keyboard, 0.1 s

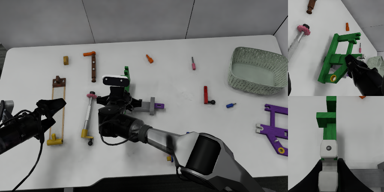R -86 747 365, 7 71 70, 100 0 -10, 12. L -273 652 260, 53 53 67, 53 -82 22, 99. Camera 861, -2 90 43, 100 2 0

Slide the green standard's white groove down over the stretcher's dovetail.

R> f2 x12
